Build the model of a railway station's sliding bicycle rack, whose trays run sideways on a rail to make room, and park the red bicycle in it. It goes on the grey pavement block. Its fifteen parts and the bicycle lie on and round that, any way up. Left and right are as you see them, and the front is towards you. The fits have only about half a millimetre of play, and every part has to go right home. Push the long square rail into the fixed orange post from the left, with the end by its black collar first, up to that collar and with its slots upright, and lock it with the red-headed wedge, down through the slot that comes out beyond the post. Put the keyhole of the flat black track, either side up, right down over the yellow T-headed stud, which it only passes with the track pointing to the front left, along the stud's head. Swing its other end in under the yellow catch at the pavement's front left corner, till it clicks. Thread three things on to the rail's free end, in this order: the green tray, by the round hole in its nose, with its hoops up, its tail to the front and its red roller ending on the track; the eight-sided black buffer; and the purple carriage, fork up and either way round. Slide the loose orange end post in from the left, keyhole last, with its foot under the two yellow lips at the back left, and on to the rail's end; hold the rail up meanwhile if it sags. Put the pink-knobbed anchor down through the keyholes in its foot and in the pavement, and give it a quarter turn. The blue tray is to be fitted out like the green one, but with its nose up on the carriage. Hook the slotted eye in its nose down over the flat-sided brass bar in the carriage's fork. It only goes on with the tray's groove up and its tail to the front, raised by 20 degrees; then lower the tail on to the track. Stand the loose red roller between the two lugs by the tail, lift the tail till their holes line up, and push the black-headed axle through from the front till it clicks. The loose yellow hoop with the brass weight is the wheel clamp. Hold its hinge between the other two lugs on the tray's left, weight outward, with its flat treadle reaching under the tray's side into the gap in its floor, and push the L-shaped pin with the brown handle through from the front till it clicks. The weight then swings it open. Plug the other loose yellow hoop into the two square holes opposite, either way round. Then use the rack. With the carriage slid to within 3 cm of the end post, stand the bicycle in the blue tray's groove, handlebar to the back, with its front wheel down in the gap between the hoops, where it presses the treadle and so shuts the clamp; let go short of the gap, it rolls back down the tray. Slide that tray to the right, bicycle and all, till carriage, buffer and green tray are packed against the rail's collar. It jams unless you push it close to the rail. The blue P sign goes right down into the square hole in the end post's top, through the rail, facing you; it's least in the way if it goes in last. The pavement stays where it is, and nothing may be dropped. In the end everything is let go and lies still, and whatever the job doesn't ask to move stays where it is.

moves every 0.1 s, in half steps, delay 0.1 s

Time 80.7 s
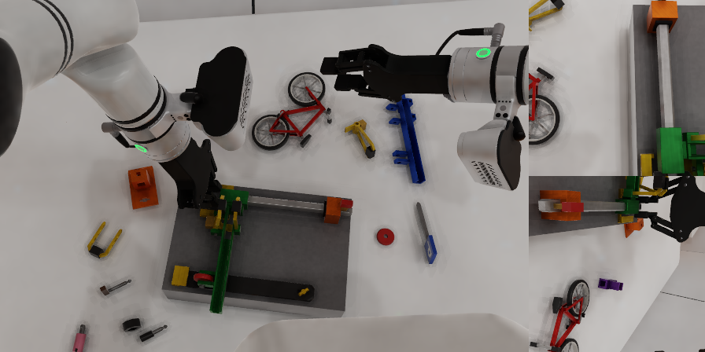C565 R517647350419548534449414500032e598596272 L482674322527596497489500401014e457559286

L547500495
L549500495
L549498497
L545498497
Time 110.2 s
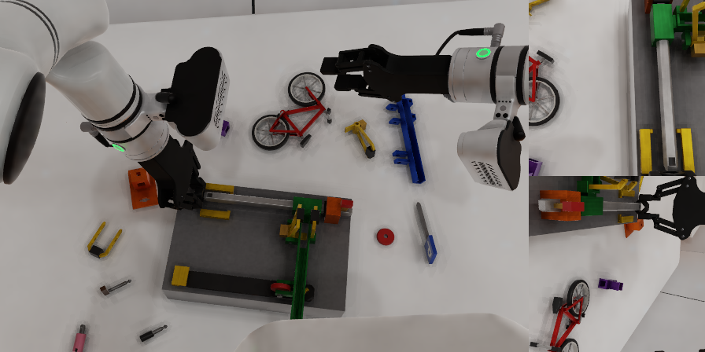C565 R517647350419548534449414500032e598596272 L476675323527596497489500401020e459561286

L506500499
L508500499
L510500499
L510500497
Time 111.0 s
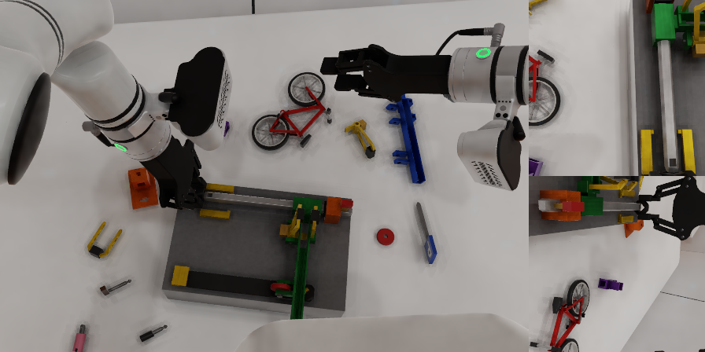C565 R517647350419548534449414500032e598596272 L476675323526596497488500401020e460561286

L510500499
L510500499
L508500497
L508500497
L508500497
L508500499
L508500499
L508500499
L508500497
L508500497
L508498499
L506498499
L506500497
L506498497498500496490
L506498497
L506498497
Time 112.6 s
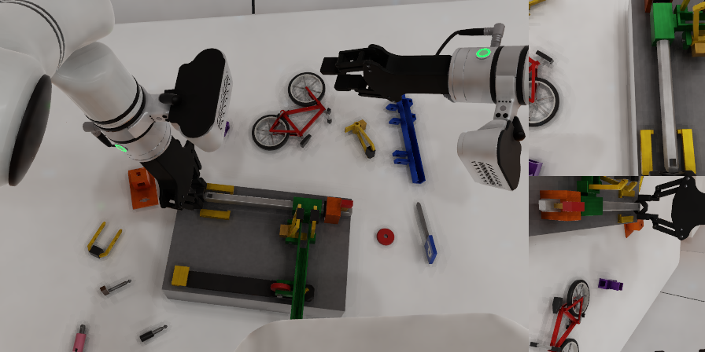C565 R517647350419548534449414500032e598596272 L476676323527596497488500401020e459561286

L506500497
L506500497
L506500499
L506500499
L506500499
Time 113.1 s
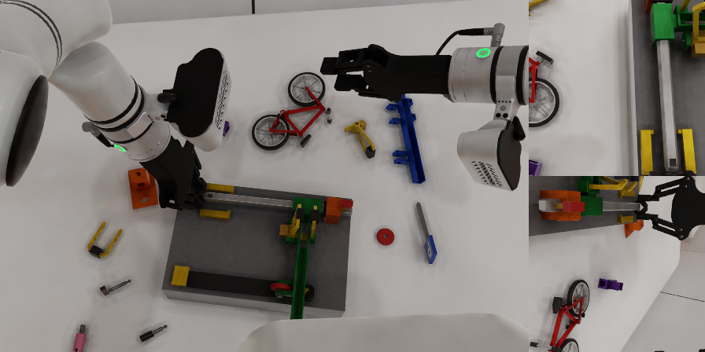C565 R517647350419548534449414500032e598596272 L476676323527596497488500401020e459561286

L506500499
L506500499
L506500499
L506498499
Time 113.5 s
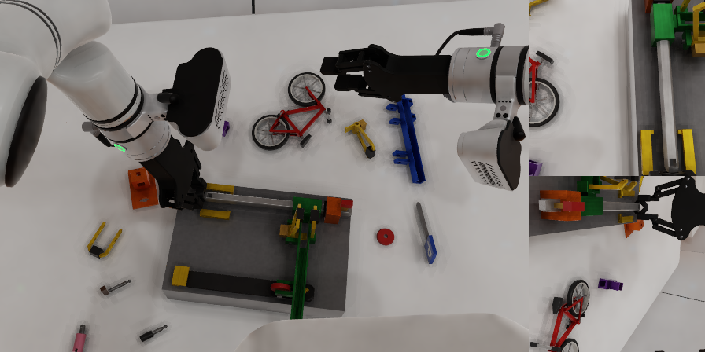C565 R517647350419548534449414500032e598596272 L476676323527596497488500401020e459562286

L506498499
L506498499
L506498499
L506498499
L506498497
L504498496
L506498499
L506498499
L506498499
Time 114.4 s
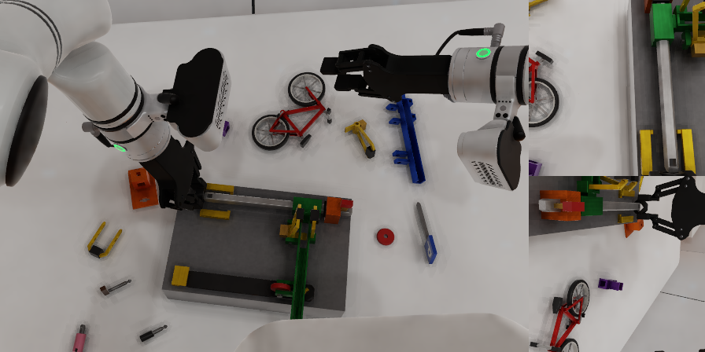C565 R517647350419548534449414500032e598596272 L476676323527596497488500401020e459561286

L506498499
L506498499
L506500499
L506500499
L506500499
L506498499
L506498499
L506500499
L506500499
L506498499
L506500499
L506500499
L506498499
L502500498
L500500500
L498500502500500500490
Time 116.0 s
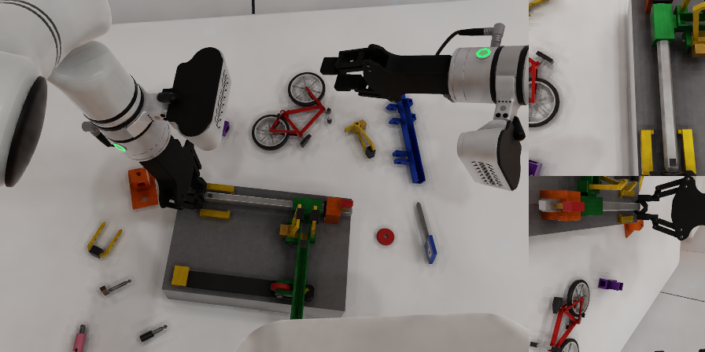C565 R517647350419548534449414500032e598596272 L476676323528596496488500401020e459562286

L496500502
L496500500500500496490
L498500500499500492490
L498498500499498494490
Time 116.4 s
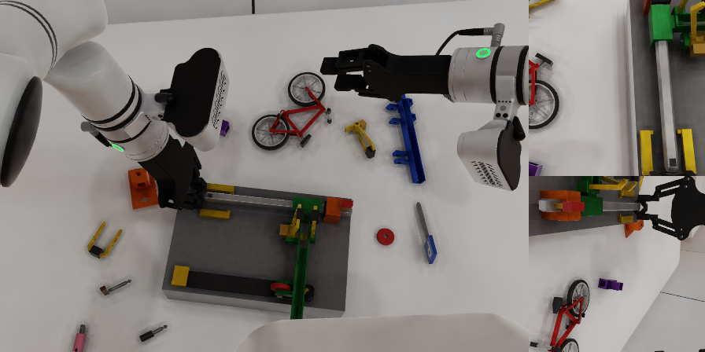C565 R517647350419548534449414500032e598596272 L476676323529596496487500401020e458562286

hold
hold
hold
hold
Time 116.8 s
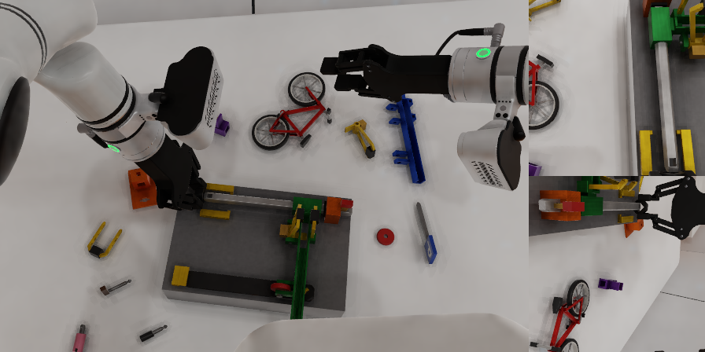C565 R517647350419548534449414500032e598596272 L476676323531595496488500401020e456563286

L498500500500500498490
L498502500500500496490
L498504500
L498502500498500496490
hold
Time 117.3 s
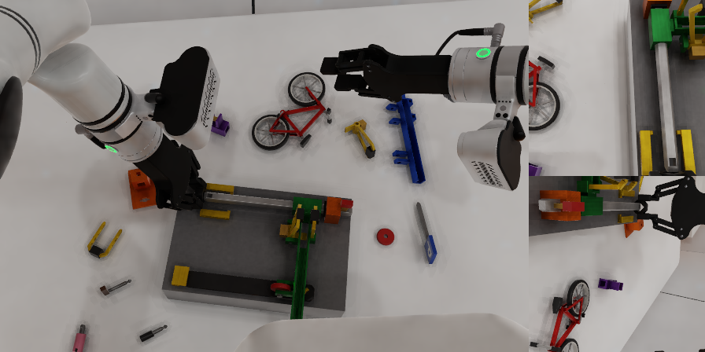C565 R517647350419548534449414500032e598596272 L476676323533594496488500401020e455563286

L498502498
L500502498
L502500500
L500500502
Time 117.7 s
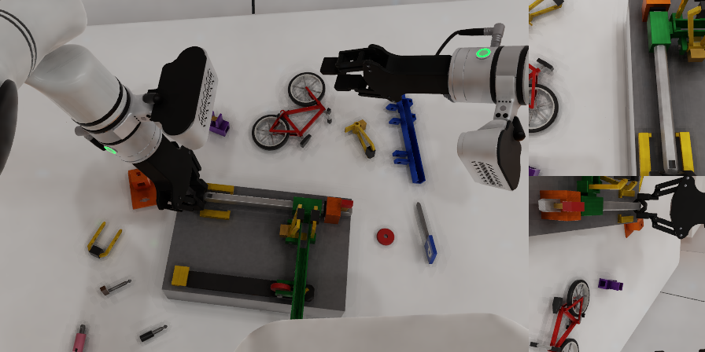C565 R517647350419548534449414500032e598596272 L476676323534594495488500401020e454564286

L500502500
L502502498
L504502498
L504502498
L506502497
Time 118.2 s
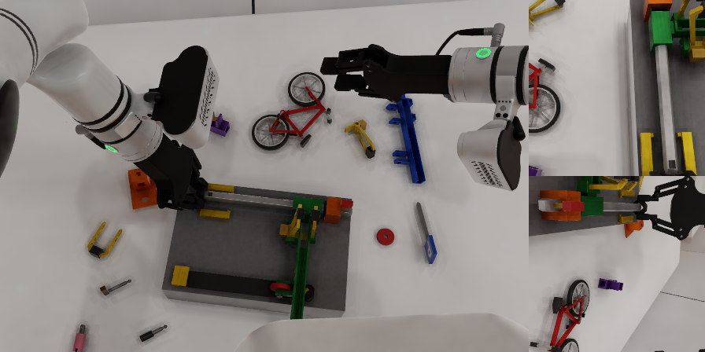C565 R517647350419548534449414500032e598596272 L476676323534594496488500401020e455564286

L508500497
L510500497
L508500497
L508500497
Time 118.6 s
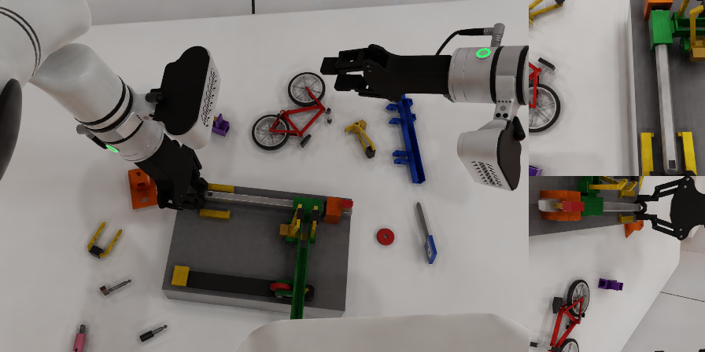C565 R517647350419548534449414500032e598596272 L476676323533594496488500401020e455564286

L508500497
L508500497
L508500497
L508500497
L508500497
L508500497
L508500497
L508500497
L508500497
L508500497
L508500497
L508500497
L508500497
L506500499
L506500499
L506500499
L506498499
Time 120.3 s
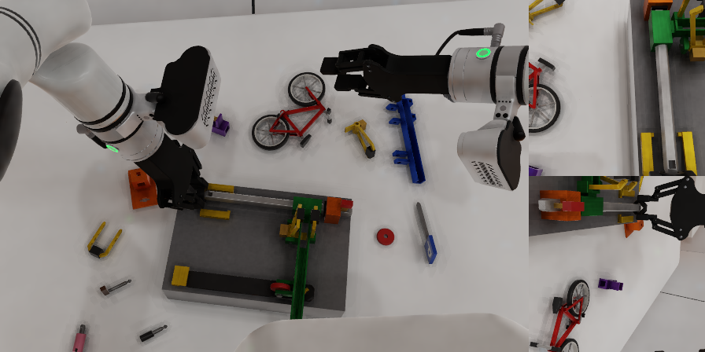C565 R517647350419548534449414500032e598596272 L476676323533594496488500401020e455564286

L506498499
L506498499
L506498499500500500490
L504498498
L504500498
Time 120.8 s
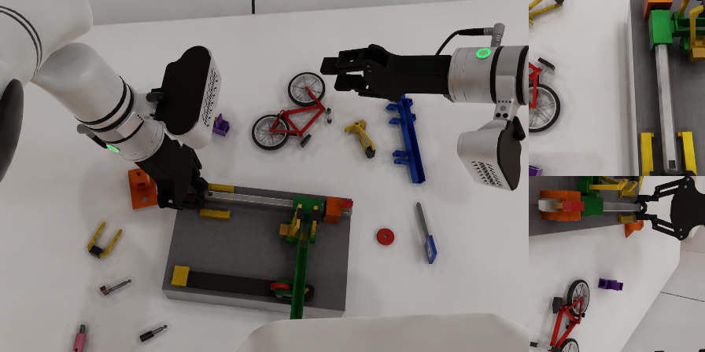C565 R517647350419548534449414500032e598596272 L476676323533594496488500401020e455564286

L504500498
L506500499
L504500498
L504502498
L504502498
L504502500
L506500501
L504500500
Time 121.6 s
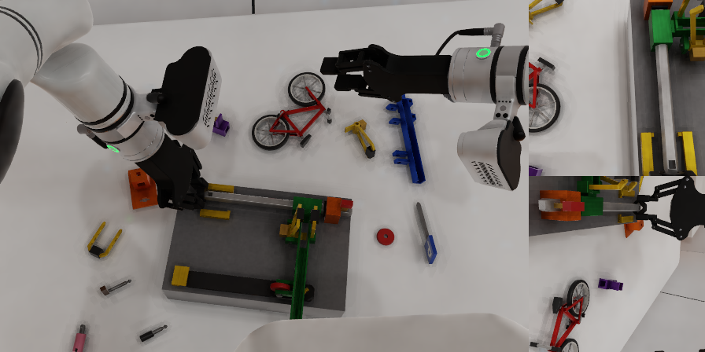C565 R517647350419548534449414500032e598596272 L476676323533594496488500401020e455564286

L504500500
L504498500
L504498498
L504498498
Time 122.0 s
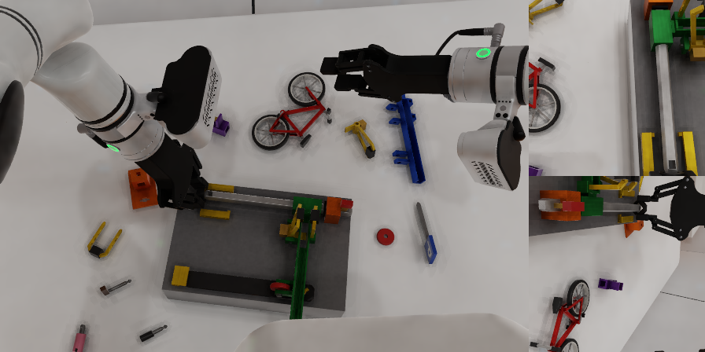C565 R517647350419548534449414500032e598596272 L476676323533594496488500401020e455564286

L504498498
L504498500
L504498502
L504498500
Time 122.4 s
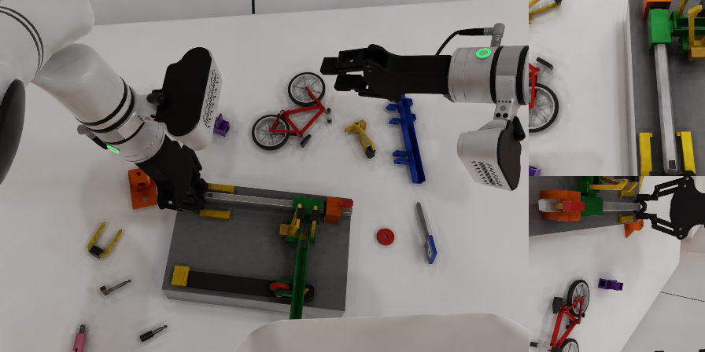C565 R517647350419548534449414500032e598596272 L476676323533594496487500401020e455564286

L504500500
L504500500
L504498500
L504498498
L504500498
L504498500
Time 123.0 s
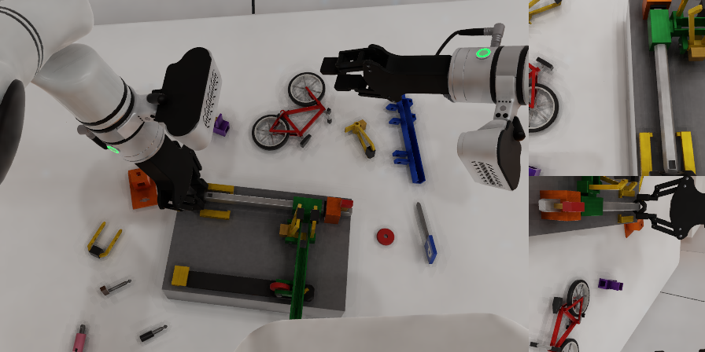C565 R517647350419548534449414500032e598596272 L476676323533594496488500401020e455564286

L504498500
L504498502
L506498503
L504498500
L504500498
L504500498
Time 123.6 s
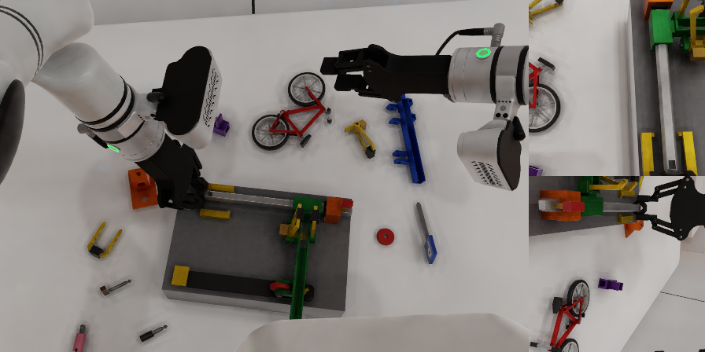C565 R517647350419548534449414500032e598596272 L476676323533594496488500401020e455564286

L502500500
L500500500
L496500500
L494500501500500502490
L496500502500500500490
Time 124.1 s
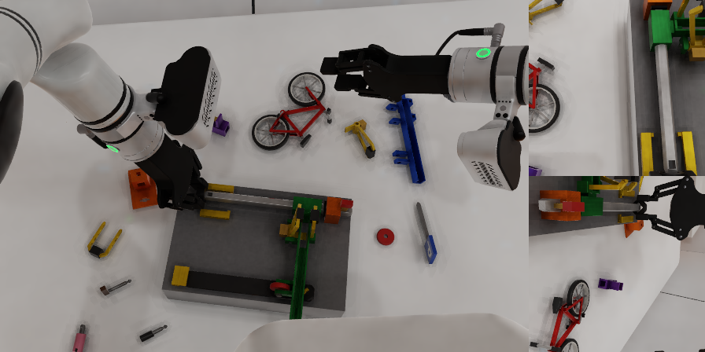C565 R517647350419548534449414500032e598596272 L476676323533594496488500401020e455564286

L496500502500502498490
L496500500
L496500500
L496500502
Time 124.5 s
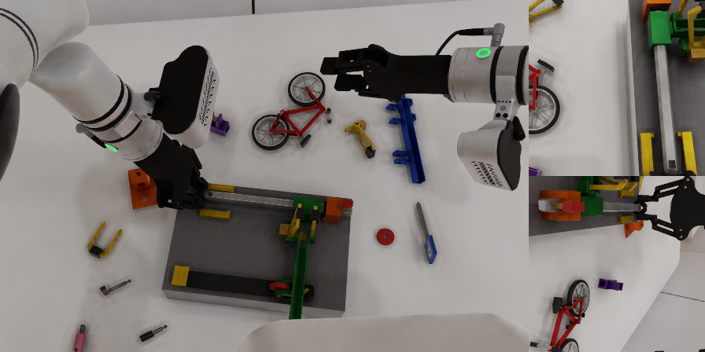C565 R517647350419548534449414500032e598596272 L476676323534594495487500401020e454565286

L496500502
L496500502
L496500500
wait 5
L496500502500500504490
L496500502501500510490
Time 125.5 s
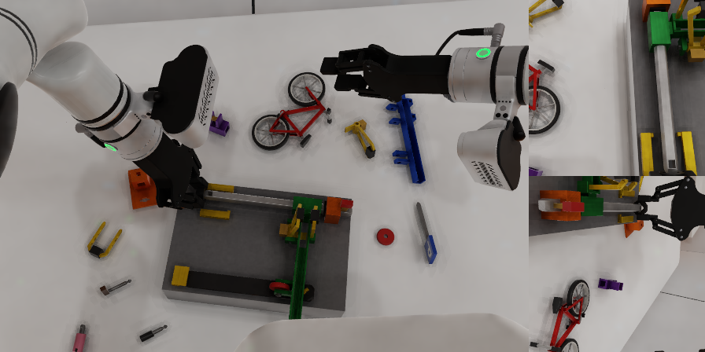C565 R517647350419548534449414500032e598596272 L476676323534594495488499401020e455564286

L500500500501500508490
L504500498
L502500498
L504500498
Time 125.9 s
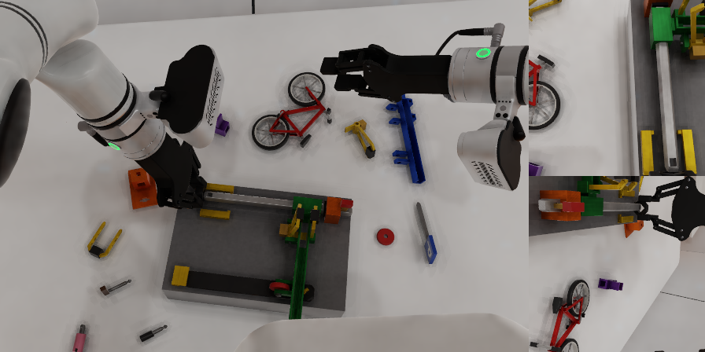C565 R517647350419548534449414500032e598596272 L476675323531595496488500401020e456563286

L506500499
L506500499
L508500499
L510502499
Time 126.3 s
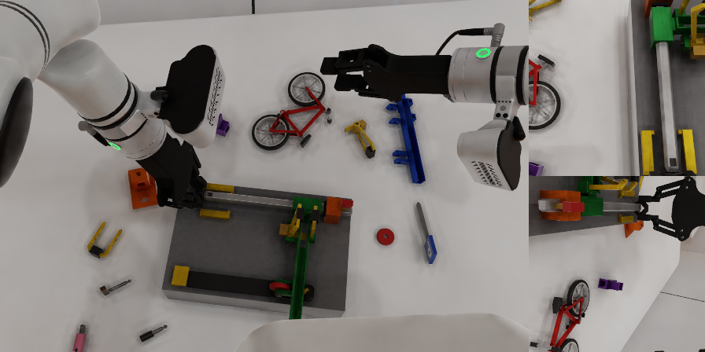C565 R517647350419548534449414500032e598596272 L476675323530595496487500401020e457563286

L510500499
L512500499
L512500497
L512500497
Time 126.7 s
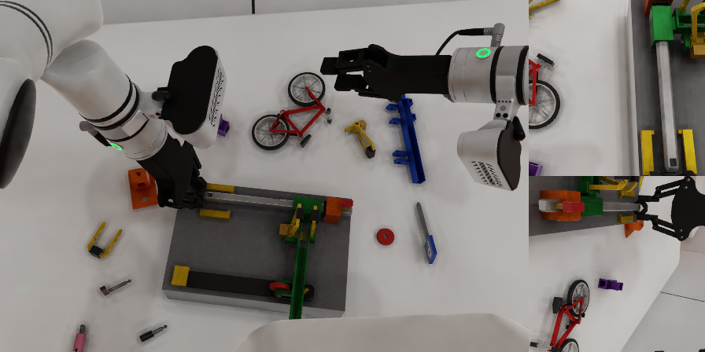C565 R517647350419548534449414500032e598596272 L476676323529595496487500401020e457563286

L512498499
L512498499
L512498499
L510498499
L510500499
L512500499
L510498497
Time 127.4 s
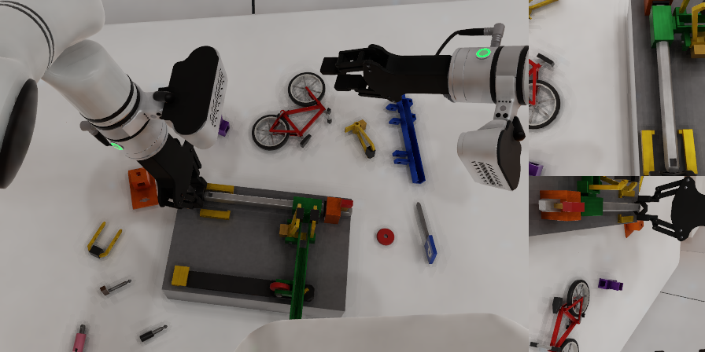C565 R517647350419548534449414500032e598596272 L476676324529596496487500401020e457563286

L510498497
L512498499
L512498499
L510498499
L510498499
L510498497
L510498497
L508498499
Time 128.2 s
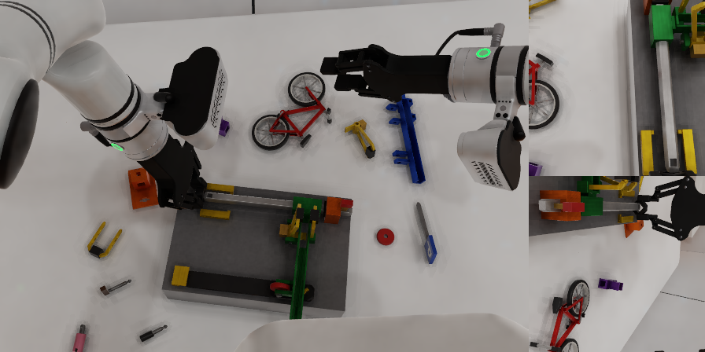C565 R517647350419548534449414500032e598596272 L476676323529596496487500401020e457563286

L508498499498500496490
L508498497
L508498497
L506498497500498496490
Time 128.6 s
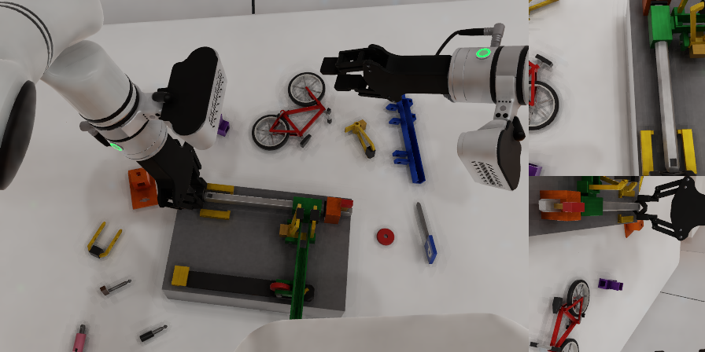C565 R517647350419548534449414500032e598596272 L476676323530595496487500401020e457563286

L506498497
L506498497
L506498499
L504498496498500496490
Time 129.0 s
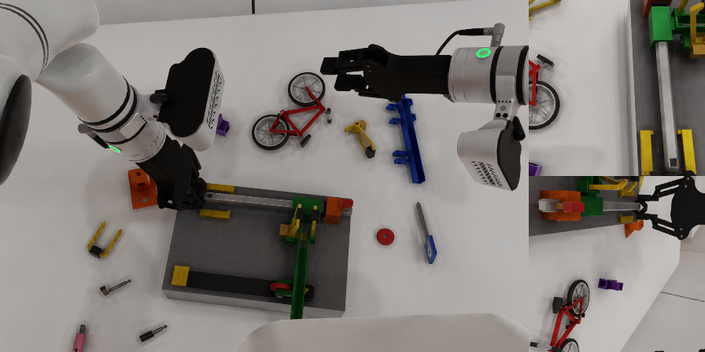C565 R517647350419548534449414500032e598596272 L476676323531595496487500401020e457562286

L504500496
L504500498
L504500498
L504502498
